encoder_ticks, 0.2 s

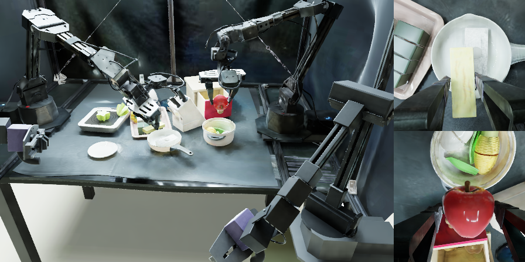R joints 10 -20 38 0 72 -94, -34 -229 136, 1 0 -100, -25 97 0, 52. L joints -27 25 -4 31 65 -86, -133 -9 88, 37 -32 -87, -69 -72 -3, 25. Camera -1017 -215 598, 86 6 -51, 7 -100 0
2160,1818,2476,2043,2863,981,52,1745,2336,1998,2405,2785,1072,25

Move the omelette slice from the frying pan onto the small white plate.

2106,1810,2459,2043,2887,915,47,1708,2300,2066,2418,2769,1023,19
